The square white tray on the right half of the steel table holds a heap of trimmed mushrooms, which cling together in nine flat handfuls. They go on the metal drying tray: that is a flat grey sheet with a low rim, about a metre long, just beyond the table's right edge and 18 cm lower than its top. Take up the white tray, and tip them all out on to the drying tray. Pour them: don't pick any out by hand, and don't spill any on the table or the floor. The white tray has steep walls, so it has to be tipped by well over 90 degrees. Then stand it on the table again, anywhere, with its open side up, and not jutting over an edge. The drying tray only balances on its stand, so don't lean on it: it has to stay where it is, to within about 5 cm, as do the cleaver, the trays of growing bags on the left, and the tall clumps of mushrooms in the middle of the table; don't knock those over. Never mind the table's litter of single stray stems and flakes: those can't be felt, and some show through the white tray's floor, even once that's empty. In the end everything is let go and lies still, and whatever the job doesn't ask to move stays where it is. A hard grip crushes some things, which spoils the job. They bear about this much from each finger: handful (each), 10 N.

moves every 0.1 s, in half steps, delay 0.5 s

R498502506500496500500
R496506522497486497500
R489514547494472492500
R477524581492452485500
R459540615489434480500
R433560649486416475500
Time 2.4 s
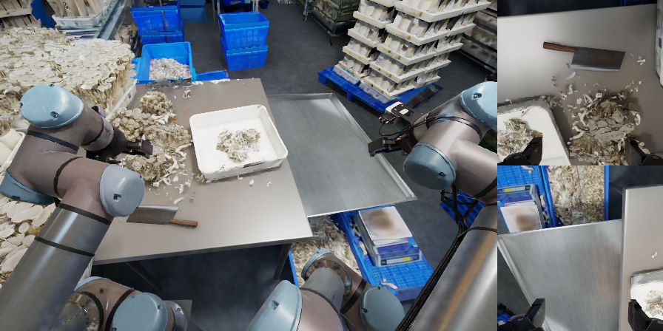C550 R601633365501588547400502499088 L417635362498589546400499497088

R400586678484400468500
R359612699483388464500
R377596659487410471500
R338618662490404470500
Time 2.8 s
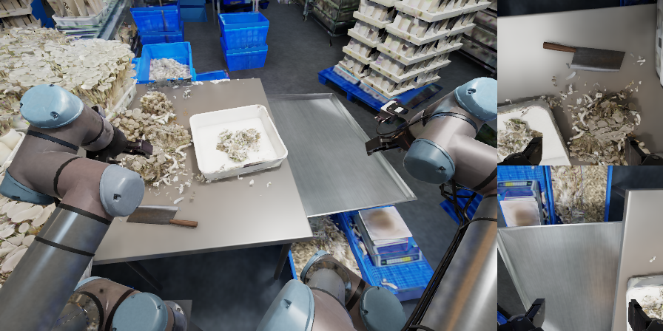C550 R600635369499589546401504489088 L417635362498589546400499497088

R297642659490396468500
R331618623492416475500
R287646621493406473500
R337610583495432480500
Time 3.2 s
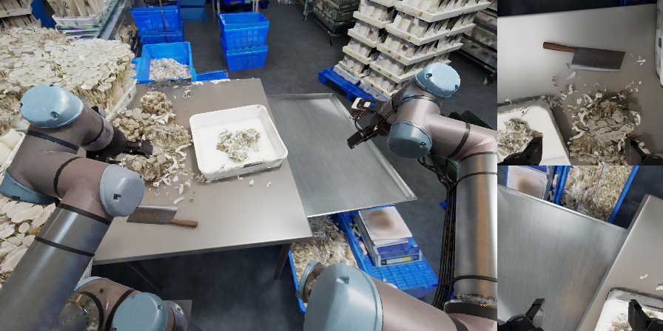C550 R590643389493592538413514452088 L417635362498589546400499497088

R294640581494420476500
R258666569495412474500
R299638551496428478500
R272658536496422476500
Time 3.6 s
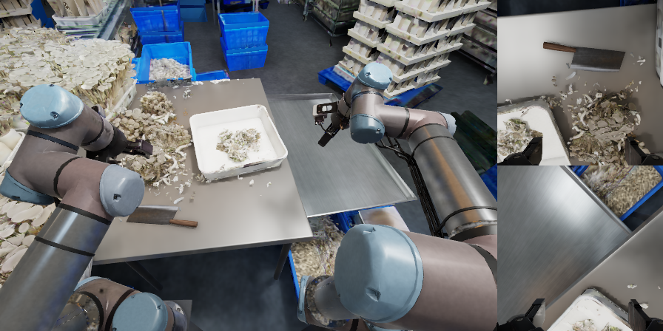C550 R570658408491595531441520422088 L417635362498589546400499497088

R333616519499444483500
R315630508499440481500
R312634495499438481500
R319630487499442483500
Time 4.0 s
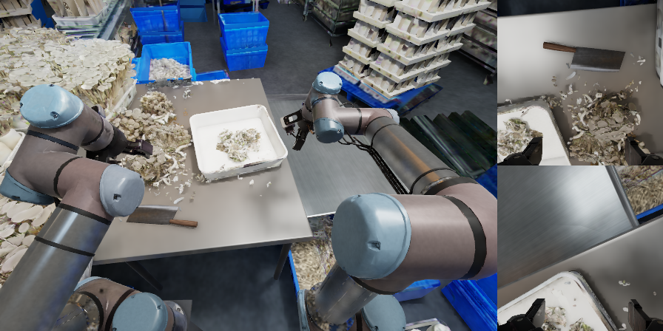C550 R542677419491597524477522405088 L417635362498589546400499497088

R350608485500452485500
R396576487500466492500
R438546491500480494500
R468524495501490498500
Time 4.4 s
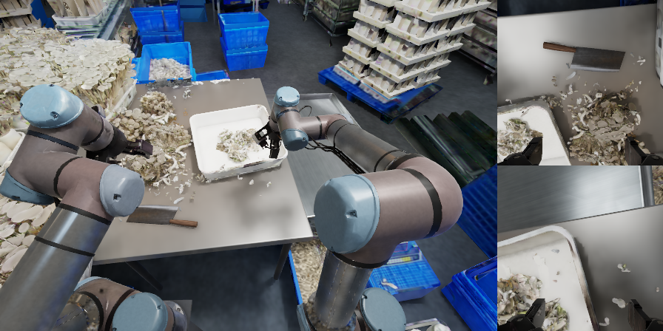C550 R522691421493597522501522402088 L417635362498589546400499497088

R484512498
R492506500
R496502501
hold
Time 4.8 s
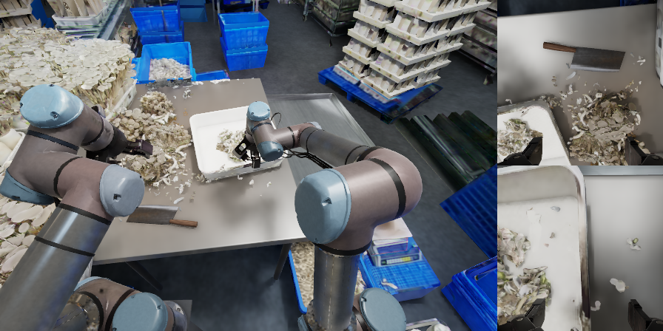C550 R504704420494598520522521405088 L417635362498589546400499497088

hold
hold
hold
hold
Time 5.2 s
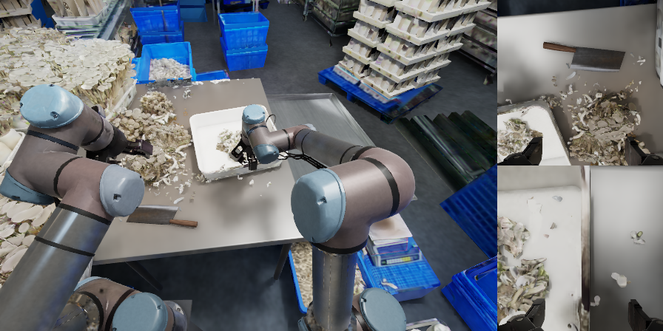C550 R501706419494598520525521406088 L417635362498589546400499497088

R498510506500500500460
R497522510500500500460
R496532515500500500460
R495538517
R496542515500500500460
R496544513500500500475
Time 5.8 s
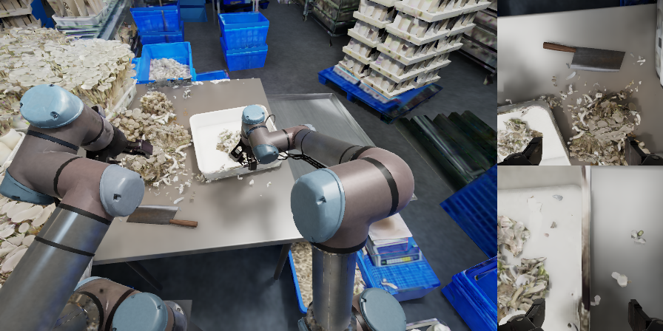C550 R501706419494598520526521406088 L417635362498589546400499497088

R497546512500500500488
R497544512500500500488
R499544510
R500540508
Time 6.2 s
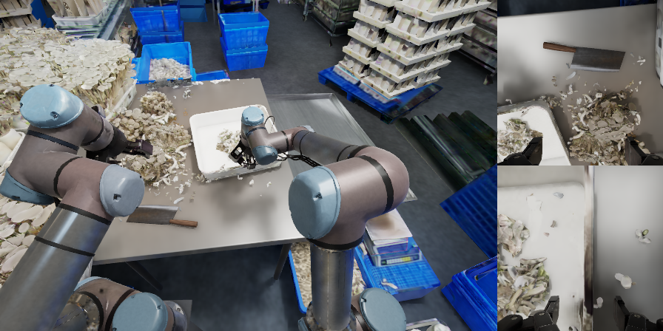C550 R500710421494598520526521406054 L417635362498589546400499497088

R500534506
R501532504
R501530504
R501528502
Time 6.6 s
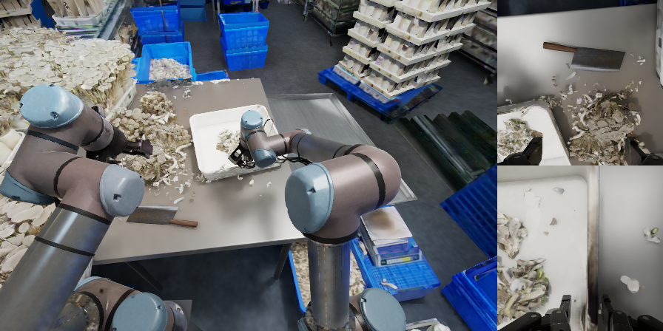C550 R500715422494598520526521406036 L417635362498589546400499497088

R501526502
R499524502
R499520502
R499520502
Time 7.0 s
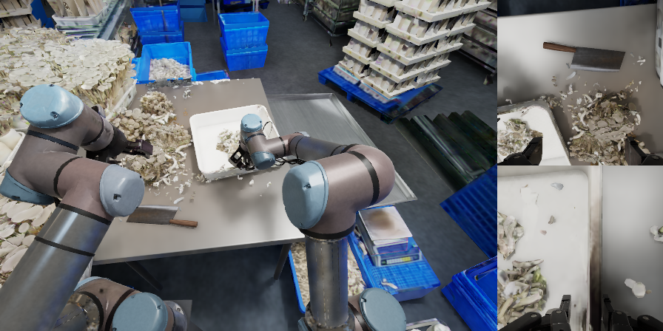C550 R499719423494598520526521406036 L417635362498589546400499497088

R499518502
R501516502
R501514502
R502512501
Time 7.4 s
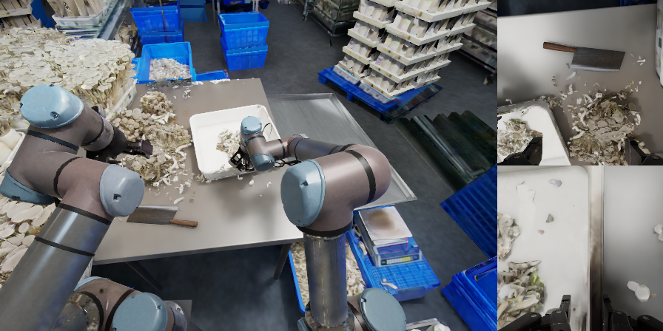C550 R499722424494598520526521406036 L417635362498589546400499497088

R502512501
R502512501
R500512500
R500510500
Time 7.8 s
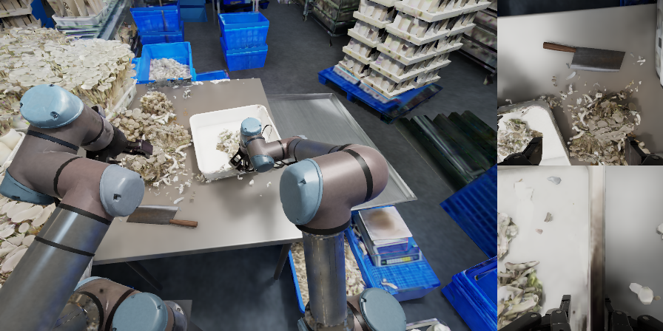C550 R499724424494598520526521406036 L417635362498589546400499497088

R500510500
R500510500
R502510501
R502510501
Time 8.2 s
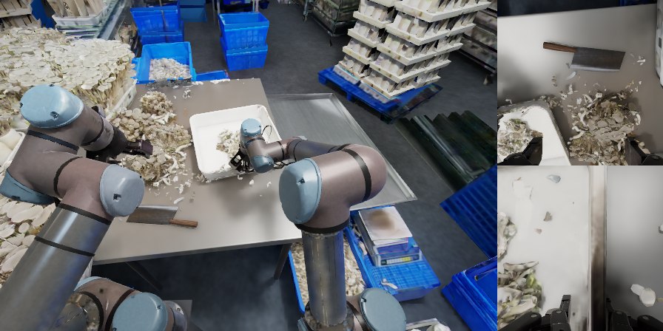C550 R499725425494598520526521406036 L417635362498589546400499497088

R502510501
R500510500
R500508500
R502506501
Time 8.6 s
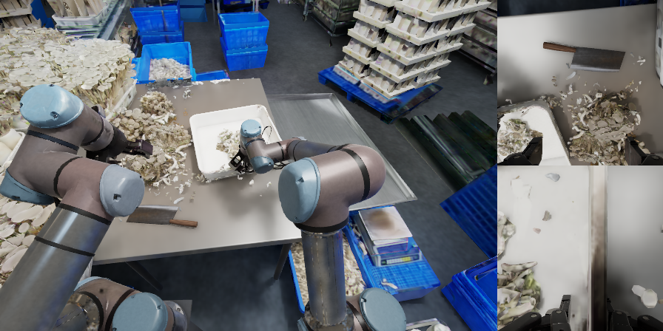C550 R499726425494598520526521406036 L417635362498589546400499497088

R502504501
R502504501
hold
hold
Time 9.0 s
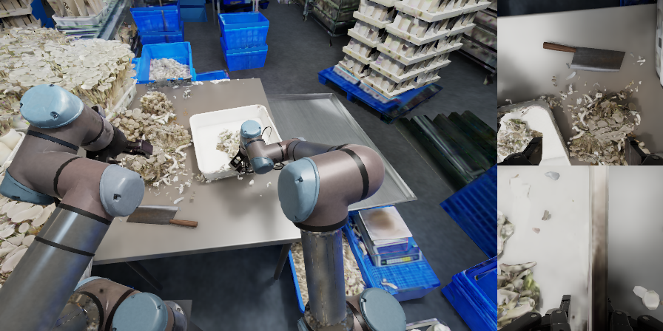C550 R499727425494598520526521406036 L417635362498589546400499497088

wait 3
R499500498500500500464
R498498499500500500464
R498498499500500500464
hold
R500486500500500500476
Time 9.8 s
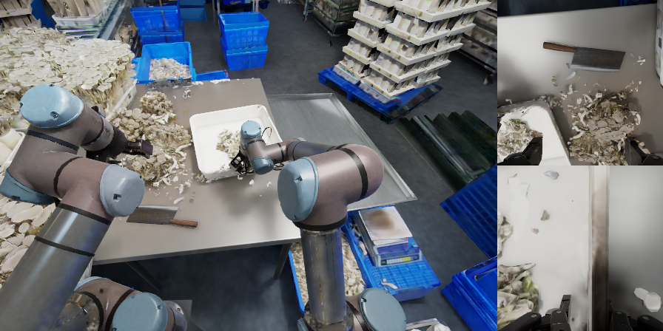C550 R499728425494598520526521406036 L417635362498589546400499497088

R500474500500500500485
R500462500500500500485
R499450502500500500485
R498442506
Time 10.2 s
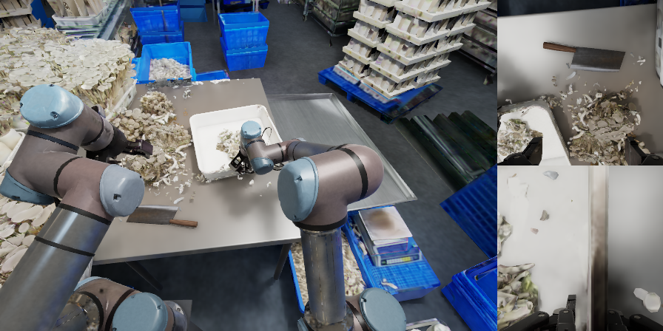C550 R499728425494598520526521406020 L417635362498589546400499497088

R498440506
R498442506
R498454506
R498466506
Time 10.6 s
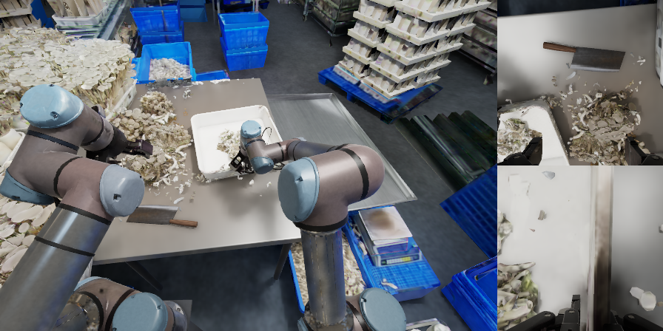C550 R500727424495598519526520405015 L417635362498589546400499497088

R498476506
R498482506
R498486506
R499492504
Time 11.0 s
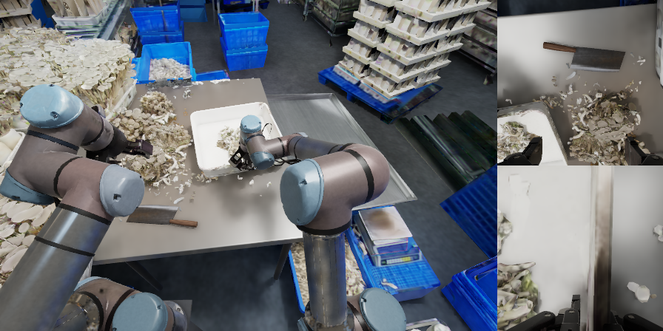C550 R500721424495598518526519405015 L417635362498589546400499497088

R499496504
hold
hold
hold
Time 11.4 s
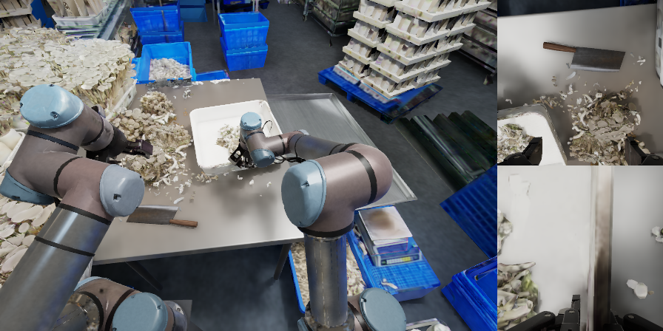C550 R499718424495598519526520405015 L417635362498589546400499497088

R500504500
R501504498
R501504498
R501504498
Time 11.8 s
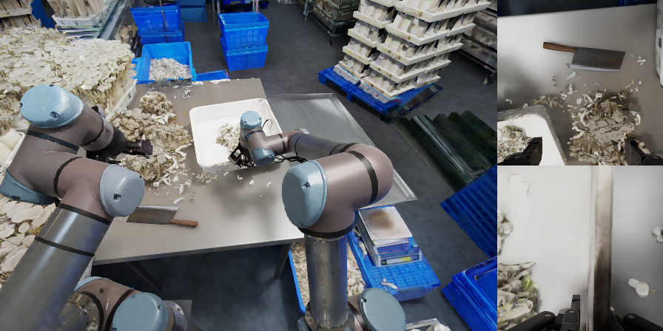C550 R499717425494598520526520406015 L417635362498589546400499497088

R501504498
R501504498
R501504498
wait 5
R501496504500502500490
R508486515498510501490
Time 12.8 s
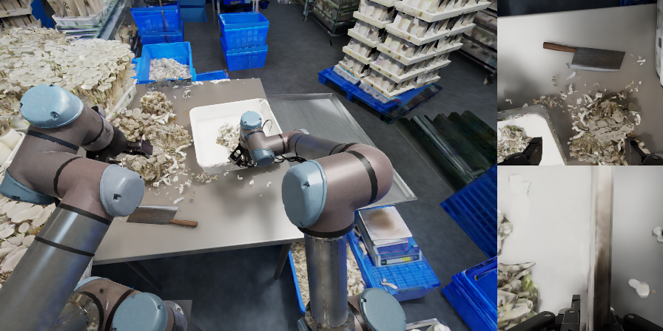C550 R499718425494598519526520405015 L417635362498589546400499497088

R517470528495522505490
R531450546490536507490
R547428563482552512490
R561406573478566512490
R577386580473580515490
R592366580471590515490
R604348575468600516490
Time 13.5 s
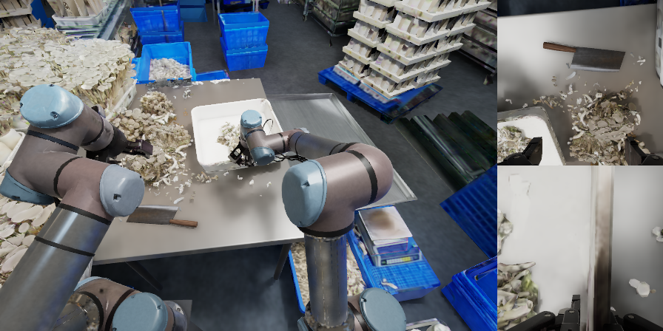C550 R500716426495598519522519404015 L417635362498589546400499497088

R615334565465606515490
R623324551463608514490
R625320535461610512490
R626318519461608512490
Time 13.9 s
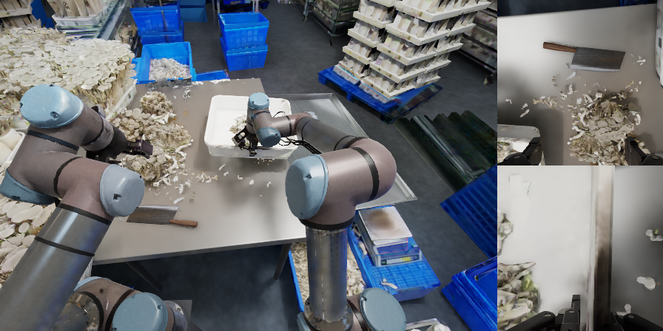C550 R507706434493599512496511401015 L417635362498589546400499497088

R620322502462604510490
R613332488464598509490
R602348479467588505490
R586368474470576504490
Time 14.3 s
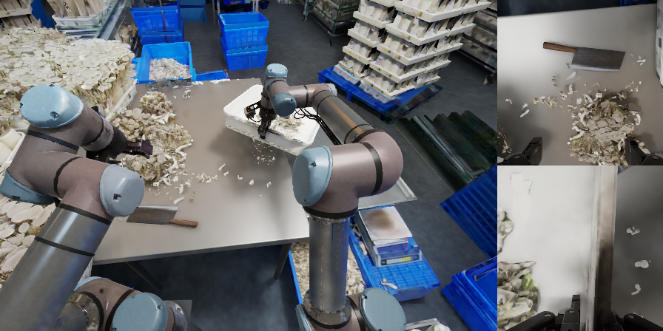C550 R520687443490599501455496411015 L417635362498589546400499497088

R570392474474562503490
R550422477481546503490
R533450484487530501490
R520472489494518500490
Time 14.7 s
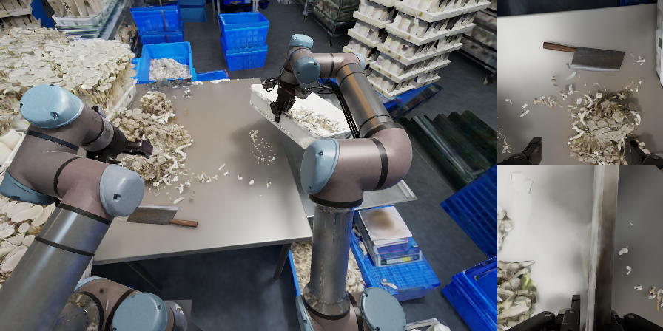C550 R534666444484598491422482440015 L417635362498589546400499497088

R510486494496508501490
R505492497
R503494497
hold
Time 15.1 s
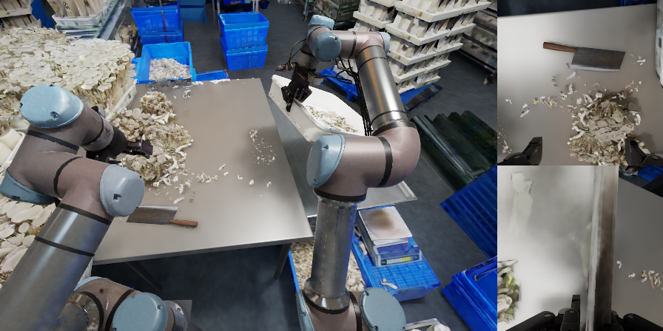C550 R543652442479597486409475466015 L417635362498589546400499497088

hold
R501502502500502500490
R498506516503506505490
R497512534503512511490
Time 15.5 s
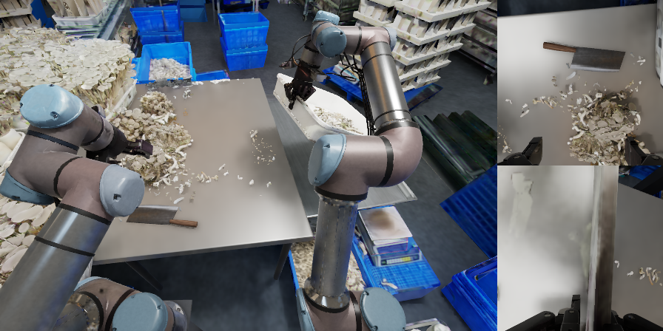C550 R544649441478596485408474472015 L417635362498589546400499497088

R494518557505518520490
R494526579506526531490
R496526605510532540490
R500526627511538549490
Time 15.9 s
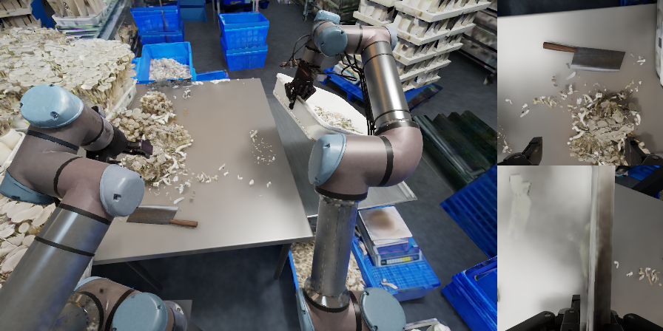C550 R545649441477596485408474472015 L417635362498589546400499497088

R509522646513544558490
R521516664513548564490
R536508674515550571490
R557496682516550577490
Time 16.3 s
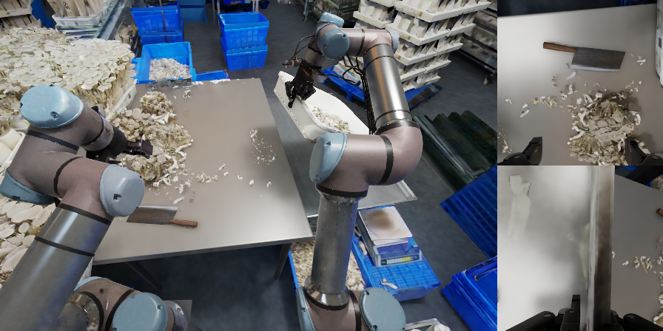C550 R544651447469594488408467478015 L417635362498589546400499497088

R579484684519550582490
R603470681520548585490
R629458669523546589488
R654448653525544590488
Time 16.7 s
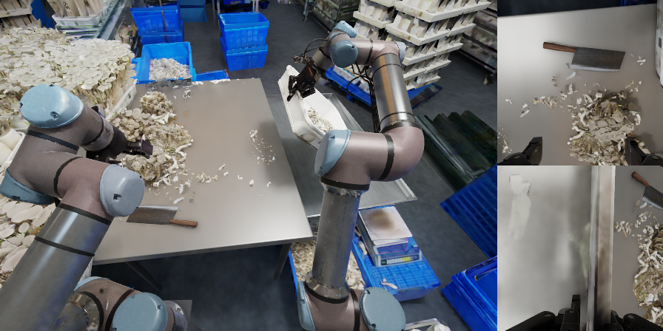C550 R545654463448585500415448492015 L417635362498589546400499497088

R679440633527540591488
R698432608528534591490
R715430579529528589490
R727428549530524585490
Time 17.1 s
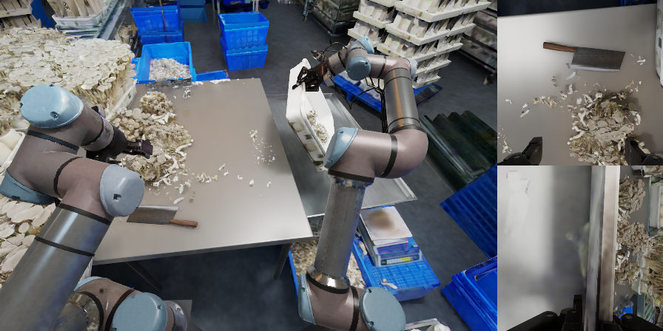C550 R553653486425563519437423504012 L417635362498589546400499497088

R733432522531518581490
R734436497532514578490
R727444474532510571490
R714452454532506565490
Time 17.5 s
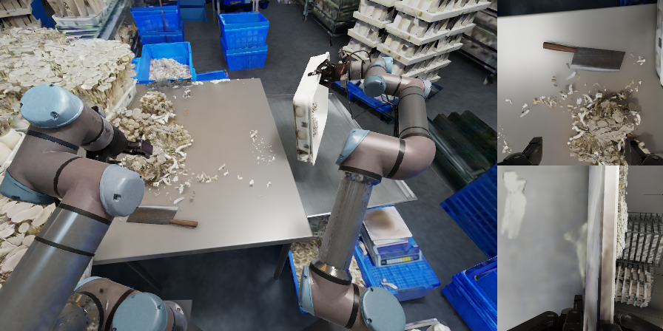C550 R573647503412529538470405503010 L417635362498589546400499497088

R699460442530502556490
R676468435528500549490
R650476438524500540490
R620484444520498533490
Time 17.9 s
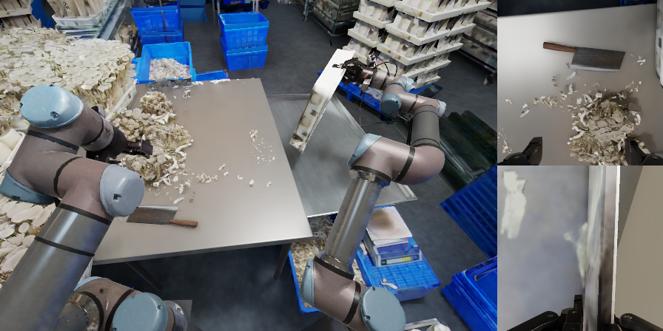C550 R601639508413492548504400492010 L417635362498589546400499497088

R587490458514498523490
R554494471510500515490
R530498481506500508490
R515498490
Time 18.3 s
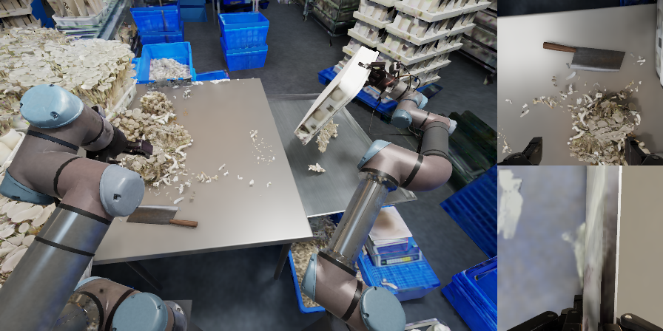C550 R625634502419466547528406480011 L417635362498589546400499497088

R505502495
R503500497
hold
hold
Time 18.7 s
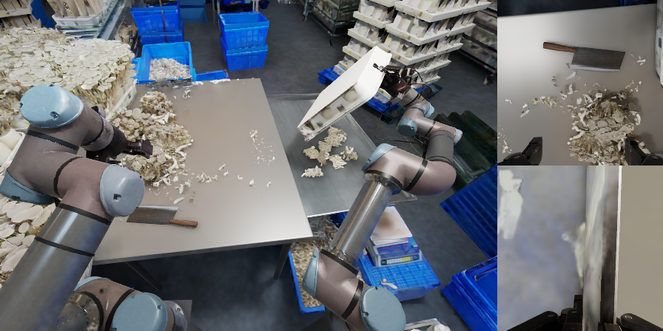C550 R637632497423454544538411474011 L417635362498589546400499497088

hold
hold
hold
hold
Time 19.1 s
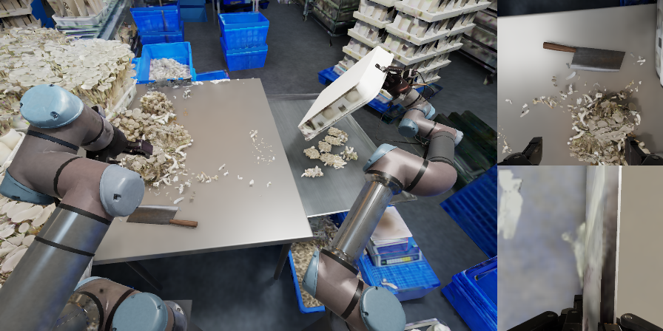C550 R639632496424453544539412473011 L417635362498589546400499497088

R493500502
R478498511495500495490
R457498521491500489490
R426496533485500481490
R395490541481502472490
R367492546475502462490
R341496542471500455490
R318502534467498447490
R301510519465496438490
R293516498463492431490
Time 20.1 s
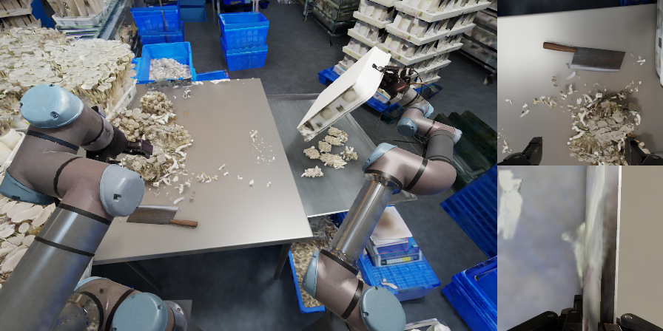C550 R633632499422458546535409477011 L417635362498589546400499497088

R288522472462488427490
R290528443462484421490
R296530412461480418490
R309532380462476414490
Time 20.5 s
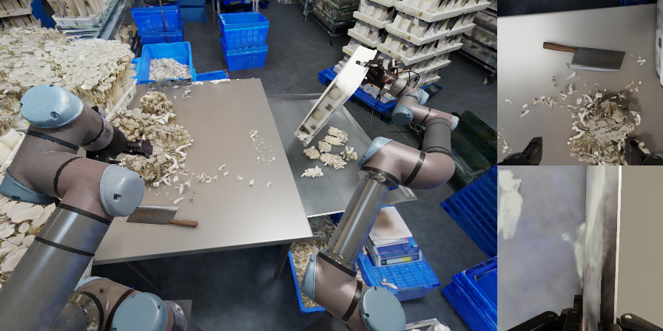C550 R614633504416480550517402489011 L417635362498589546400499497088

R328532352464472413490
R349528329466468414490
R372522310469466417490
R397516299471464419490
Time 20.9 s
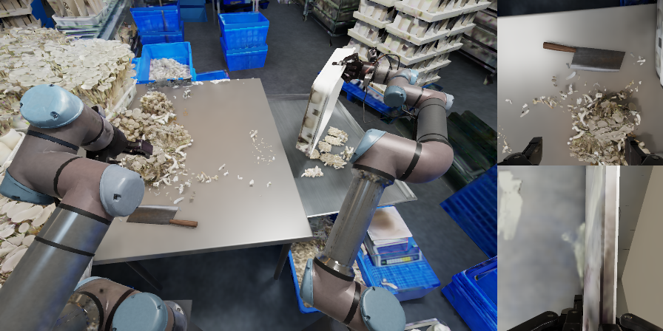C550 R591636502412510547490401503010 L417635362498589546400499497088

R420508295474462424490
R443502297474462428490
R461496306479464434490
R475490323481466441490
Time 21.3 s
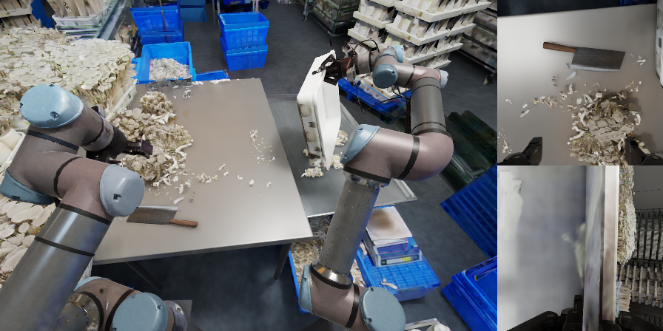C550 R569640487418547533455412515010 L417635362498589546400499497088

R487486347485470450490
R494486374489476459490
R499488408492482471490
R500490440495488482490
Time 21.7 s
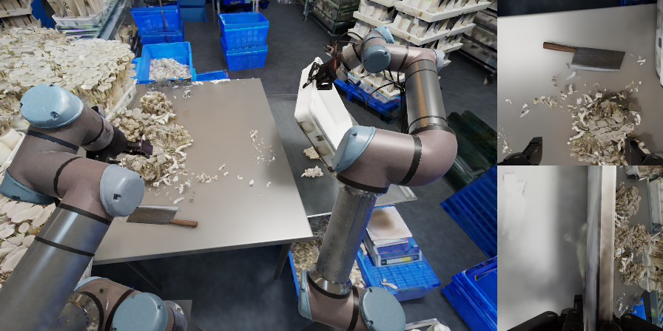C550 R558642463434574514428433515011 L417635362498589546400499497088

R501494465497494489490
R501496482498496493490
R501496490
R502496494
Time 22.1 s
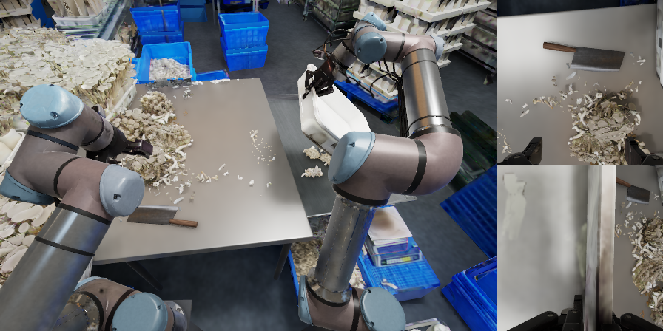C550 R556641444451587502413451509011 L417635362498589546400499497088

R501496496
R501496498
hold
hold
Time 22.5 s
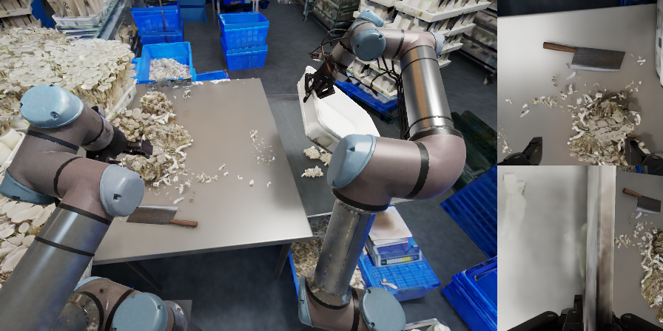C550 R556640439456590498411456506011 L417635362498589546400499497088

hold
R496506501502498501490
R482526503505488497490
R465556507510472493490
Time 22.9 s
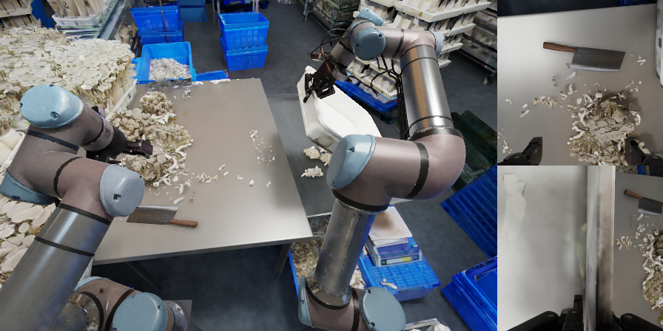C550 R556640438457590498410457506011 L417635362498589546400499497088

R439592510518454488490
R414628509526434482490
R388664506531416478490
R366692496534400474490
R349714483537388471490
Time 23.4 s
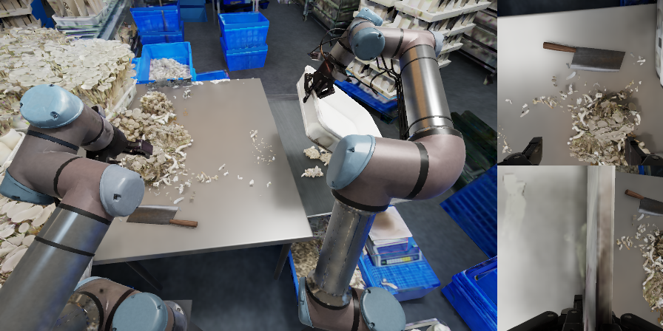C550 R555641438457590498410458503011 L417635362498589546400499497088

R380670483529410477490
R372678468532404476490
R366684452532398474490
R354698434535388470490
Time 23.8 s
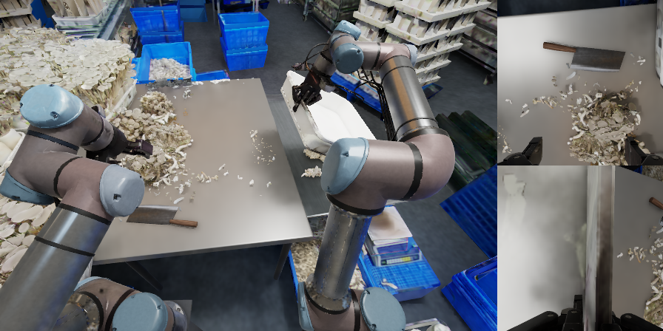C550 R544656439466594497410466472011 L417635362498589546400499497088

R383658442527410477490
R383658428525406476490
R388654417526406474490
R388654404526402474490
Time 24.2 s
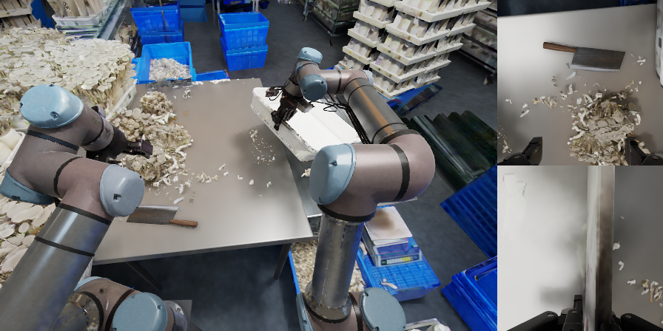C550 R530676437476597498424480438011 L417635362498589546400499497088

R394648397526404474490
R408632399524412475490
R427608411519426478490
R449580432513446483490
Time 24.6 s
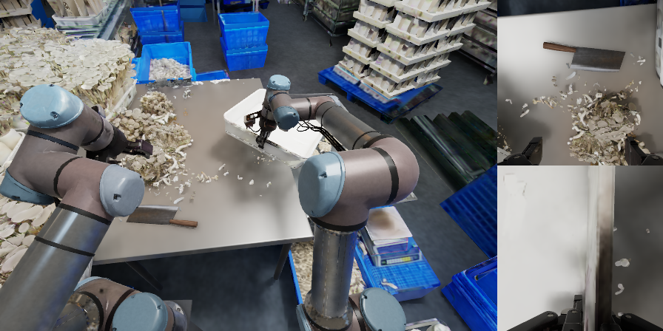C550 R514696430486599503455497411011 L417635362498589546400499497088

R469552454509464490490
R483532472504480493490
R492520485503490497490
R496512493
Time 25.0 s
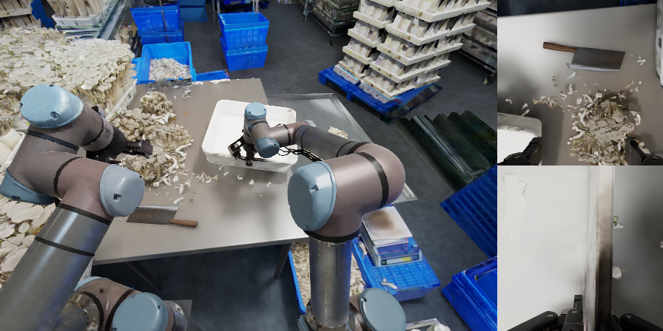C550 R501713418494599510494510401011 L417635362498589546400499497088

R499510496
R499508498
R501506498
R500504500
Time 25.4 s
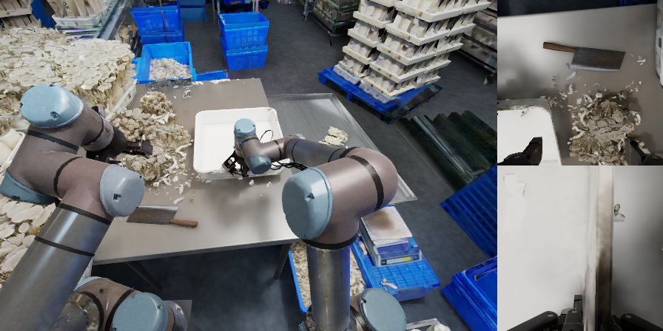C550 R496720412498599514513514402011 L417635362498589546400499497088

hold
hold
hold
hold
